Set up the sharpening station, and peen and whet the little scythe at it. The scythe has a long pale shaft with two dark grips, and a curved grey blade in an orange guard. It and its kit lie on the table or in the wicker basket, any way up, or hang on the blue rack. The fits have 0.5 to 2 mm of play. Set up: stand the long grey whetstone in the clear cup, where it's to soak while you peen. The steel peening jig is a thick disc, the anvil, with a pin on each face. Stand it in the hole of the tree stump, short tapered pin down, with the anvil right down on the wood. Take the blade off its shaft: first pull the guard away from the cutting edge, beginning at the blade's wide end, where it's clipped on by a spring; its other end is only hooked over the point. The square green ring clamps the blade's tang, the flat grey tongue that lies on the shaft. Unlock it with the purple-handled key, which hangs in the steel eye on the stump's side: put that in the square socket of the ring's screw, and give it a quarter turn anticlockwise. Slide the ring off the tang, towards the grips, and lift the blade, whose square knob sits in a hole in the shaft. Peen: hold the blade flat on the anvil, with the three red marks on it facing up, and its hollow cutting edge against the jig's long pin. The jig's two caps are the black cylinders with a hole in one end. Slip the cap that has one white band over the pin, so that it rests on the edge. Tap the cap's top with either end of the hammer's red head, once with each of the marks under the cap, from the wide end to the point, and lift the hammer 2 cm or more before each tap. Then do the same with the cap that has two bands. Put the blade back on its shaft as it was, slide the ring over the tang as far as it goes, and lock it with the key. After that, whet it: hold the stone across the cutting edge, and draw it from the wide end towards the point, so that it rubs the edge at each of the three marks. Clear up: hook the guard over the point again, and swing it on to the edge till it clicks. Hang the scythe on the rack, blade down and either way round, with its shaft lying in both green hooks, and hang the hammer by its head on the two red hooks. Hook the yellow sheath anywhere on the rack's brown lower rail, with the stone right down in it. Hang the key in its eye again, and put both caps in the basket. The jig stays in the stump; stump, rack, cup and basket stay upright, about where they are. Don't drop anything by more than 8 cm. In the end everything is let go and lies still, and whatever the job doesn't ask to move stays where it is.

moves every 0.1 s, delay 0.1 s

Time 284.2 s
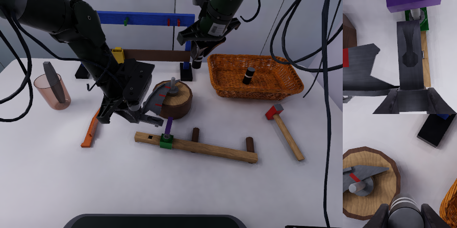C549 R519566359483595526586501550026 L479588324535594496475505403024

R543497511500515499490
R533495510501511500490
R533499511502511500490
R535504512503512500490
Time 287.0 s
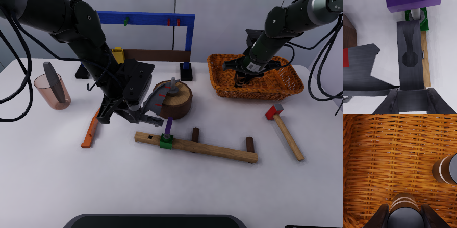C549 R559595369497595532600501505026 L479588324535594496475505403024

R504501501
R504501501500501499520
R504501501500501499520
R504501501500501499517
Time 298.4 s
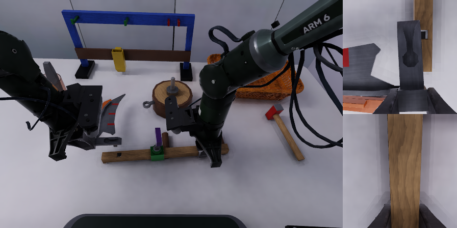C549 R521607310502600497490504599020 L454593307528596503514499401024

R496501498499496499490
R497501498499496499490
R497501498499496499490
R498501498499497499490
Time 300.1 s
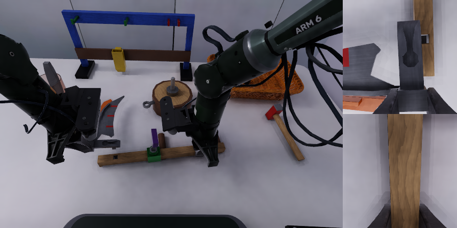C549 R520607311502600497487504599020 L453593305528596503514499401024

L501502491501501498490
L502502493
L503504495
L503506497
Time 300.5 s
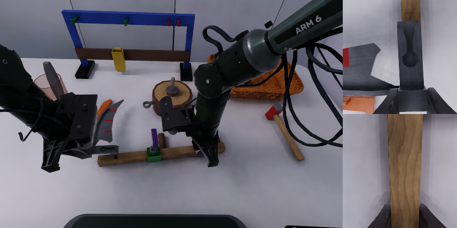C549 R520607311502600497487504599020 L453594302529596503513499401024

L503507497
L502506497
L502505497
L502504497
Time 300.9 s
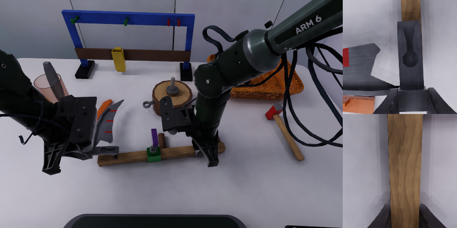C549 R520607311502600497487504599020 L453595302530595505513501401024

L502504497
L502504497
L502504497
L502503497
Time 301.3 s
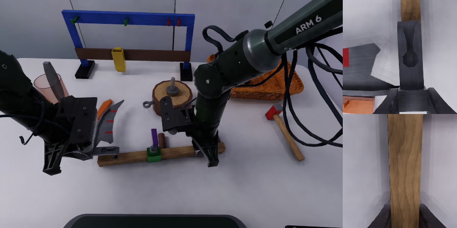C549 R520607311502600497487504599020 L453595302530595504513500401024

L501501498
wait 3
L500502500
L500504500
L500506500
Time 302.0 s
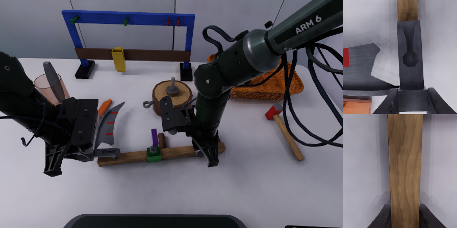C549 R520607311502600497487504599020 L453596301530595503513499401024

L500506500
L500507500
L499509499
L499507499
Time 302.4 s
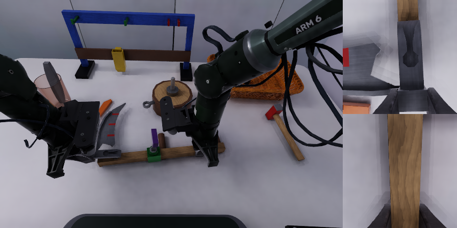C549 R520607311502600497487504599020 L454598302531595504513500401024

L499507498
L499508499
L499510498
L499510498
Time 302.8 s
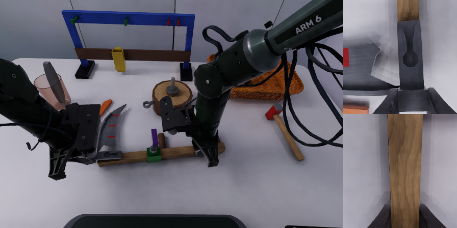C549 R520607311502600497487504599020 L454599302531595504513500401024

L499509498
L499507498
L499506498
L500505498
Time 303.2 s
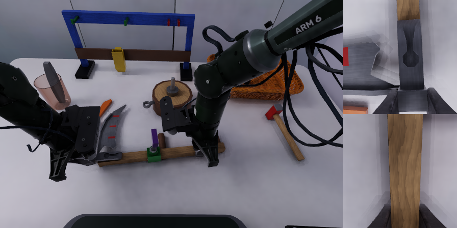C549 R520607311502600497487504599020 L454601301531595505513501401024

L500505498
L500504498
L500504498
L500504498
L500504498
L500504498
L500504498
L500504498
L500504498
L500503498
L500503498
L500504498499500501517
L500504498499500501517
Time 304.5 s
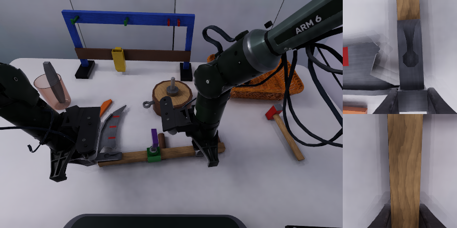C549 R520607311502600497487504599020 L453601301531595504513500401025

L500503498499500501514
hold
hold
hold
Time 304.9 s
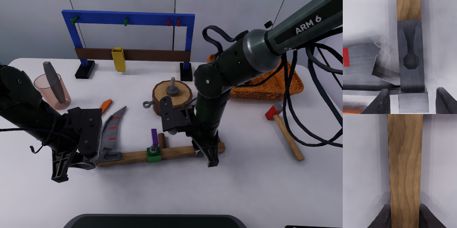C549 R520607311502600497487504599020 L454602302530595505513501401040

hold
hold
hold
hold
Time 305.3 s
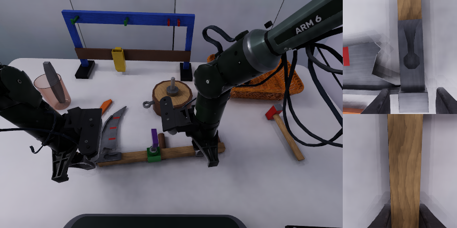C549 R520607311502600497487504599020 L453602302530595505513501401040

hold
hold
hold
hold
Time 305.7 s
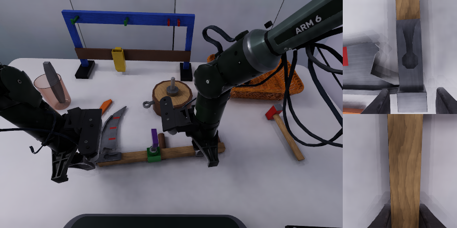C549 R520607311502600497487504599020 L453602301530595504513500401040

hold
L504491502500500498500
L508482504500499496500
L518481505501499496500
L526483508502499496500
L530489506502500497500
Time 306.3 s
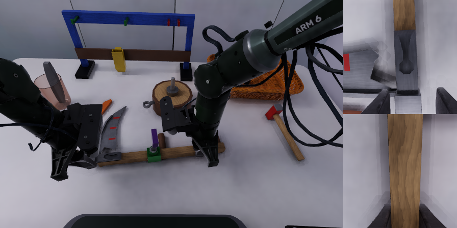C549 R520607311502600497487504599020 L456599301532595503513499401040

L530492504
L525496498
L520499493
L513501496
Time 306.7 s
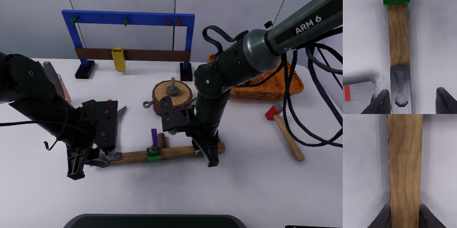C549 R520607311502600497487504599020 L465596300534594503512498401040

L507501500
L504505503
L505509504
L506512503
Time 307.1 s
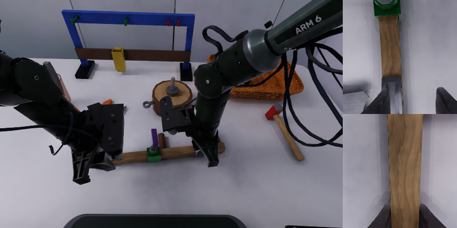C549 R520607311502600497487504599020 L467597298534594503513498401040

L506513503
L505513503
L503513502
L502512502
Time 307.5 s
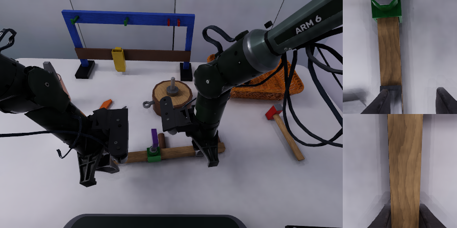C549 R520607311502600497487504599020 L469600298534594503513498401040

L501512502
L500511501
L499508502
L498508502
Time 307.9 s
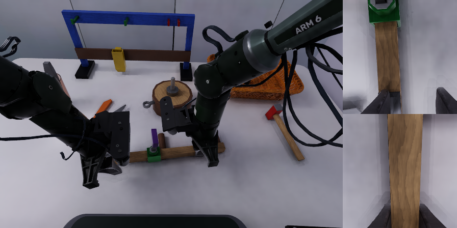C549 R520607311502600497487504599020 L470601298536593503512499401040

L497508502
L494500502
L491492502
L489485501
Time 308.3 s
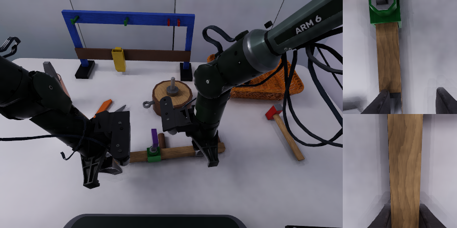C549 R520607311502600497487504599020 L469601299536593504513499401040

L489480502
L493484502
L497491503
L500495504
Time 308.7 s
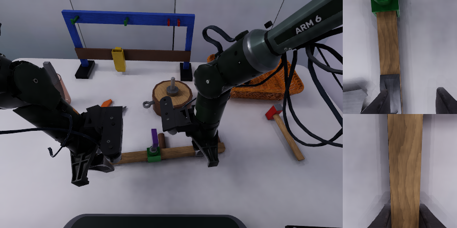C549 R520607311502600497487504599020 L466597298534594503512499401040

L501496505
L502496506
L502497506
L502497505
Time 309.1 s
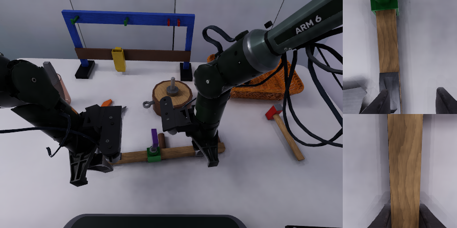C549 R520607311502600497487504599020 L466596298534594503512499401040

L501498504
L501498503
hold
hold
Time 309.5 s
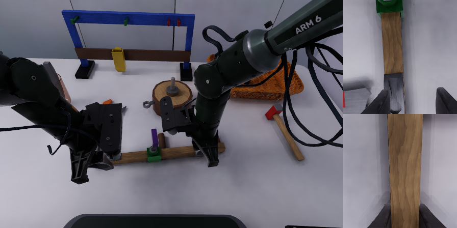C549 R520607311502600497487504599020 L466596299534594504513500401040

hold
hold
R500500500500499500519 L495489504500498500494
R500500500500500500519 L490478507499497501494
R500499501500500501515 L496479507498489501500
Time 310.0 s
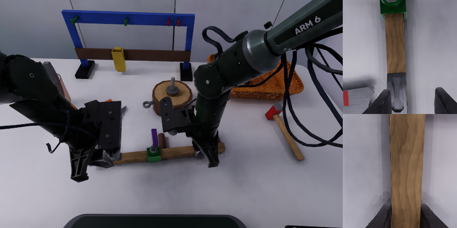C549 R520608309504600495485505599029 L466594300534594505514500401036

R495495508503502503500 L504485504496483502500
R500495509503503507500 L511491502495478503500
R504494509502503512500 L515492501495477503500
R508494509501503516500 L515493501495476503500
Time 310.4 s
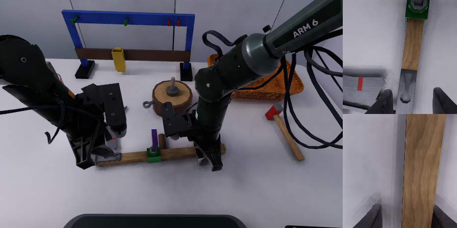C549 R522609308503600493484507598037 L467588302531595508532498405034

R511493510501503518500 L515494501495476503500
R511493511501503519500 L515494501495476503500
R511492512501503519500 L515495501495476503500
R505492513503503513500 L514497500494476503500
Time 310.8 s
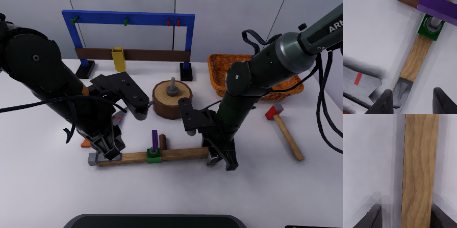C549 R526608307485598488485509598037 L472585303525596512557495418034

R501493513505502508500 L514498500493476504500
R498493513505502504500 L514498500492476504500
R498493513505502502500 L514497500492476504500
R498493513505502502500 L514497499493477504500
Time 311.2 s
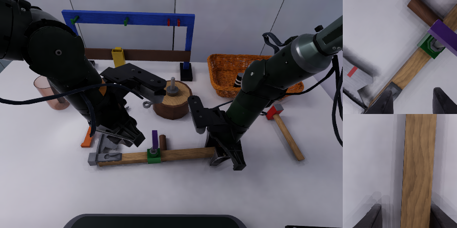C549 R527608307477596487485509598037 L476582304519598512578493437034

R498493513505503501500 L514498499494477505500
R498494512505502501500 L514499500495477505500
R499496510504502501500 L513499500495476505500
R499498507 L513499500496476505500
